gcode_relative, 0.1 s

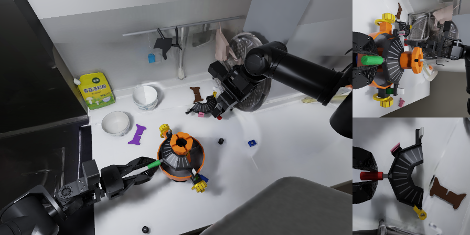R 570 -220 68, 18 10 -98, 39 -92 -3, 17. L 385 89 153, 24 -94 -26, -97 -25 0, 17. Camera 143 81 766, 54 -15 -83, -26 -97 0

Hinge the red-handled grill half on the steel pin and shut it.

T1 G91 G1 X-0.2 Y0.5 Z5.5 A-0.6 B0.3 C3.8 S0.0
T2 G91 G1 X0.0 Y0.0 Z0.0 A0.0 B0.0 C0.0 S0.0
